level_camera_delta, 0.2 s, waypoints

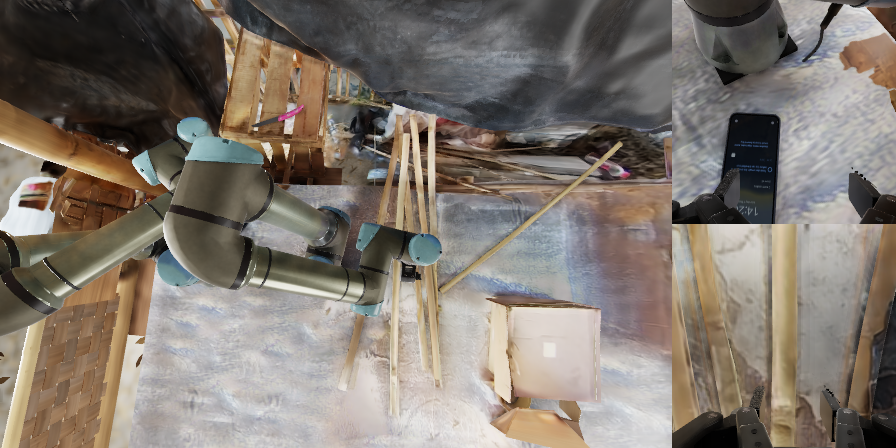R 191 924 38, 0 100 0, -100 0 9, 48. L -435 880 233, -21 92 -32, -84 1 55, 87. Camera 984, -3 99 16, 100 3 0

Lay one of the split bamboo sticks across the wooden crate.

R506508484500499500499 L450397586536480484501
